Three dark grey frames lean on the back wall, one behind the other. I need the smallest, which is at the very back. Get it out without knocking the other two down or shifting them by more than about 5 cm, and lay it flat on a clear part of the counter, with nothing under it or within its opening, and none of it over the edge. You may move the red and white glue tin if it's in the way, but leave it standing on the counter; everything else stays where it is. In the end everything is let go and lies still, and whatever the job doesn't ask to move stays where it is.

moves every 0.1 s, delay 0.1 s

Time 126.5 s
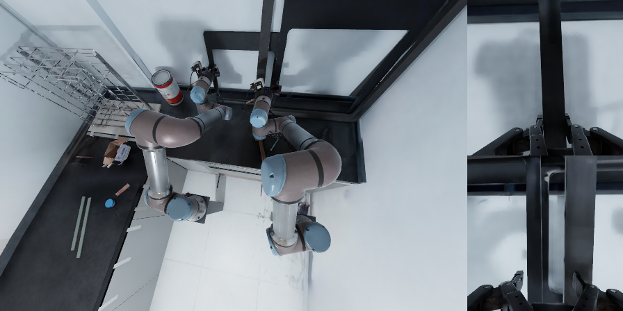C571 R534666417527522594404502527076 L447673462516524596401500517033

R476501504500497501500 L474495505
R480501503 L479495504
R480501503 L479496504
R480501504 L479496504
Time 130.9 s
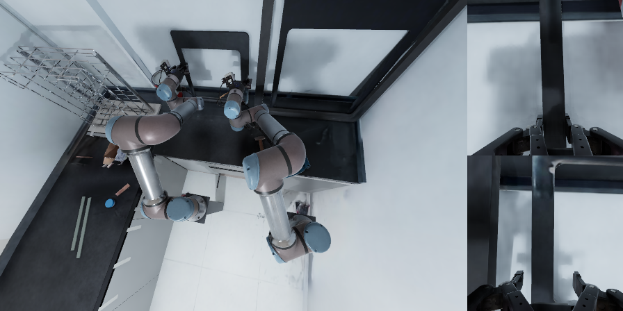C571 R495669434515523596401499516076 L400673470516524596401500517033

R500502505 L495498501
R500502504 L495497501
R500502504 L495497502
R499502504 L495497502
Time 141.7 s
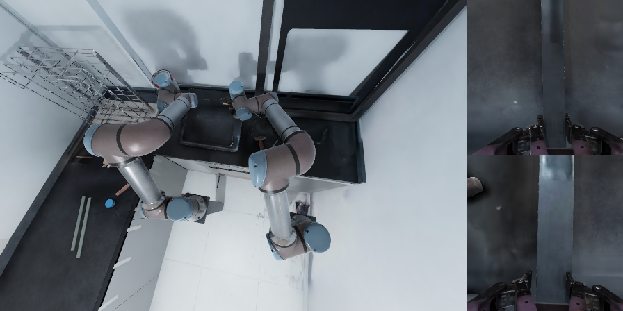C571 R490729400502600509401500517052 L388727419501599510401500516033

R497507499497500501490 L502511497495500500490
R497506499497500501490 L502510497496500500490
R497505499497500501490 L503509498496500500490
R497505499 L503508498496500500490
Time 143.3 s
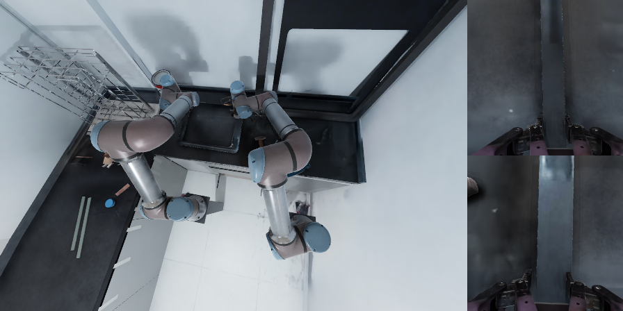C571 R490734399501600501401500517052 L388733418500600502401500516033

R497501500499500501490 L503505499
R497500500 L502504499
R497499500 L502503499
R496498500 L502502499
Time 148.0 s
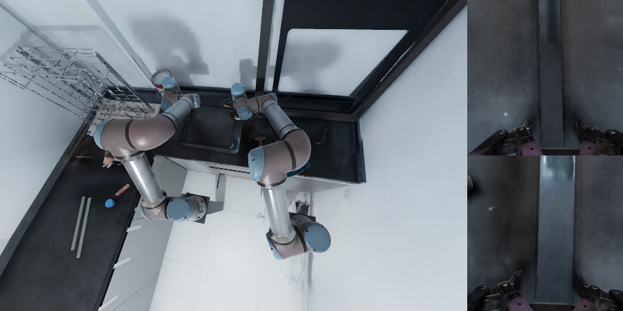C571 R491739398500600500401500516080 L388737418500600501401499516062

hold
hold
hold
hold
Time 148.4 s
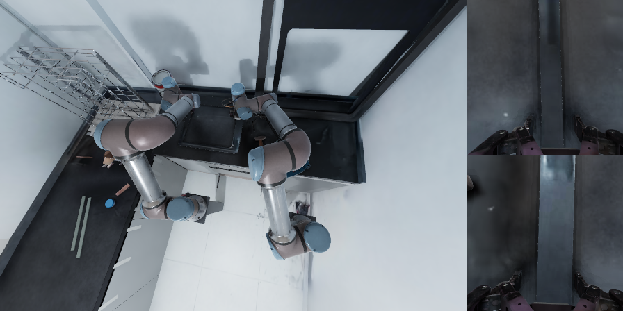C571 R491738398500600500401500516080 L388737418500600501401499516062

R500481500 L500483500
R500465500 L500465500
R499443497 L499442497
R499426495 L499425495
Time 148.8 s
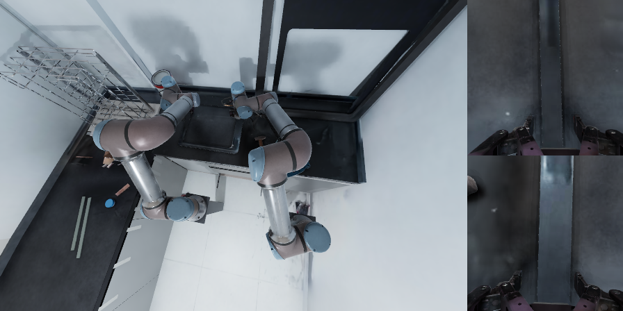C571 R491733398500600500401500516080 L388733418500600501401499516062

R498415489 L498414489
R497410484 L497409484
R497430485 L497429485
R497452488 L498451489
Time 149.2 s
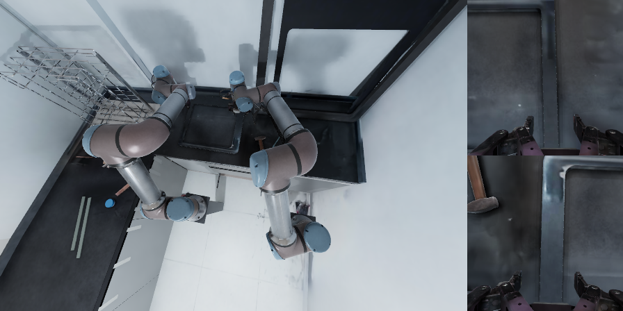C571 R490713396500600500401500517080 L388712415500600501401499516062

R498473493 L498472493
R498487496 L499486497
R499494498 L499493499
R499498499 L499496500
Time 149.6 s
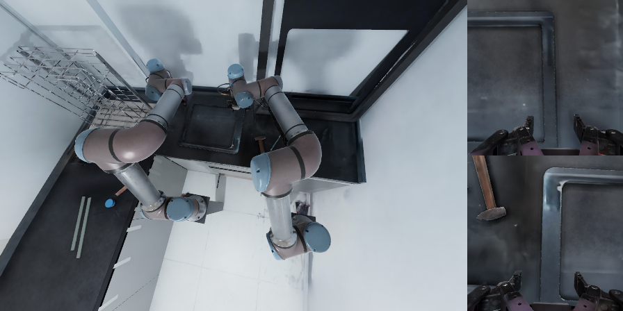C571 R490706394500600500401500517080 L387706413500600501401499516062

L499498500
hold
hold
hold
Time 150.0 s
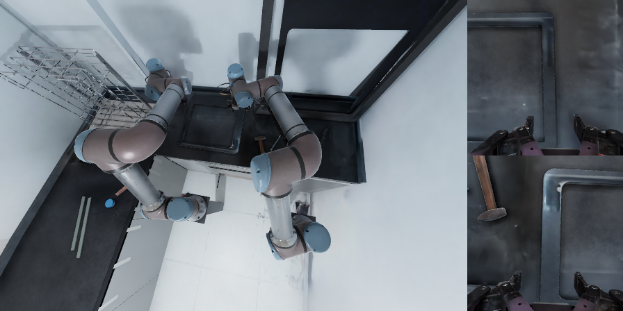C571 R490706394500600500401500517080 L387705413500600501401499516062

hold
hold
hold
hold
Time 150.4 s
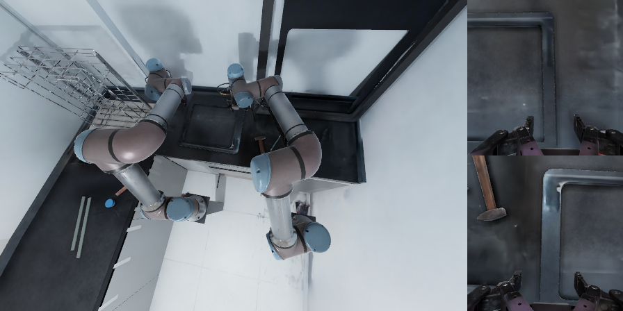C571 R490706394500600500401500517080 L387705413500600501401499516062

hold
hold
hold
hold
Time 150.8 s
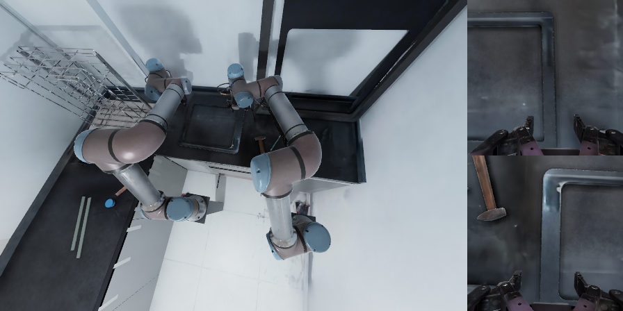C571 R490706394500600500401500517080 L387705413500600501401499516062

hold
hold
hold
hold
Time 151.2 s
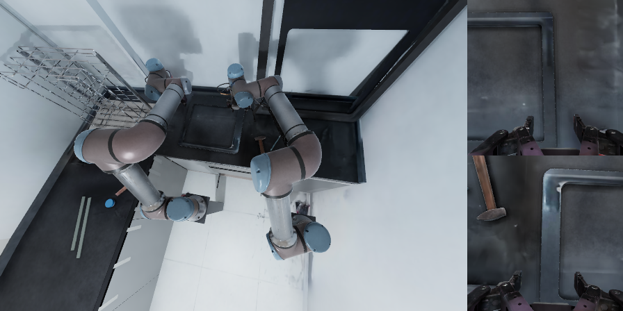C571 R490706394500600500401500517080 L387705413500600501401499516062

done
